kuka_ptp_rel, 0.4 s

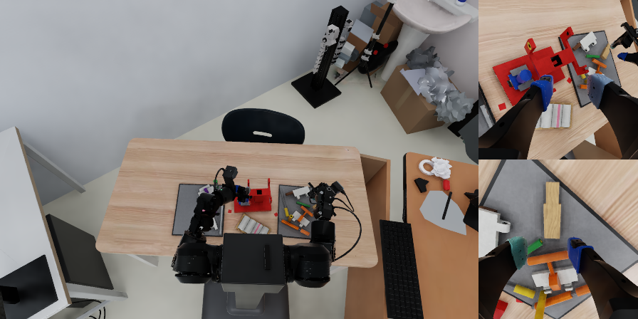R joints 26 24 0 63 30 -44 -68, 310 -302 75, 15 -13 -98, -82 -56 -5, 38. L joints -13 -17 15 116 -46 13 69, 302 25 234, 48 -60 -64, -37 -80 47, 35. Camera -111 17 1246, 47 2 -88, 2 -100 -2

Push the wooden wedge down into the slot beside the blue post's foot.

R: PTP_REL {A1 3.53, A2 -4.44, A3 6.63, A4 -7.21, A5 -8.61, A6 4.93, A7 1.25}
R: GRIP(37.7)
L: PTP_REL {A1 -0.12, A2 -0.17, A3 0.10, A4 -0.07, A5 -0.24, A6 0.13, A7 -0.03}
L: GRIP(35.1)
